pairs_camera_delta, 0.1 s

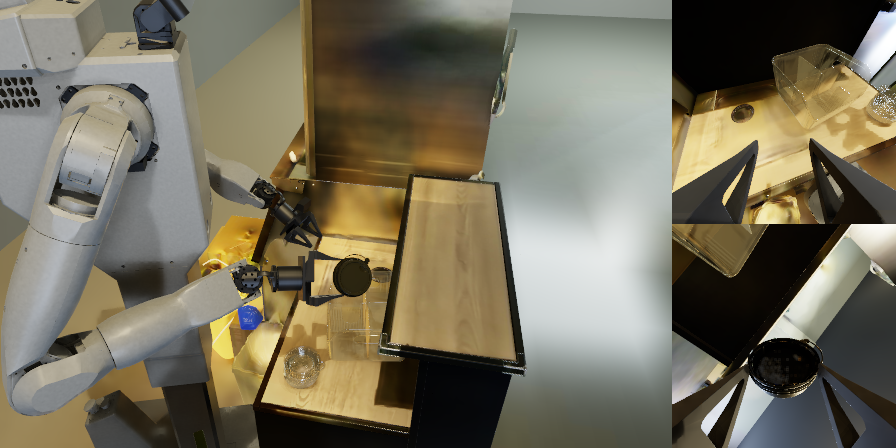R 5 126 1210, 97 1 23, -1 -100 7, 80. L -69 49 1612, 75 66 -7, -50 49 -71, 60. Camera 1135, 0 -83 -56

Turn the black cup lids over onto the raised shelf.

R: position x=+15 y=-18 z=-4 rotation rx=-9.7 ry=+1.6 rz=-0.8 grip=-3 | L: position x=+0 y=+0 z=+0 rotation rx=+0.1 ry=+0.0 rz=+0.0 grip=-1
